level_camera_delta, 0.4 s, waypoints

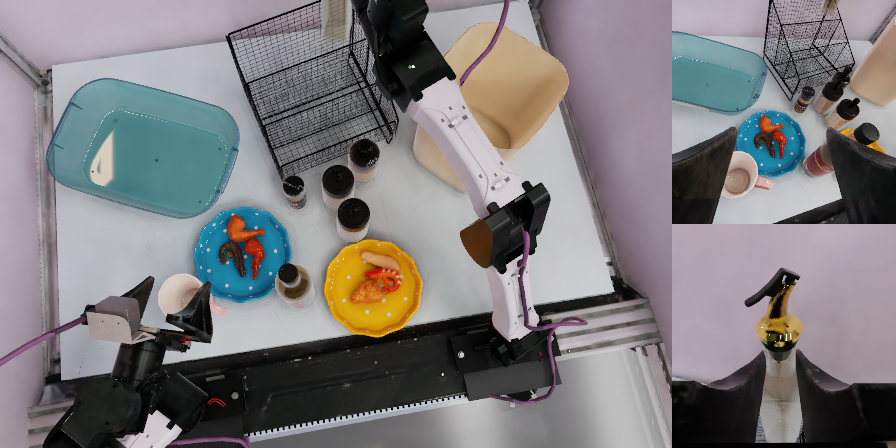R -1 619 599, -36 -14 92, 93 2 36, 27. L -235 740 107, 15 13 98, 97 -19 -13, 86. Camera 1046, -1 97 26, 100 1 0

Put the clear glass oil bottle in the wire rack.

R490492506502498498473 L500500500
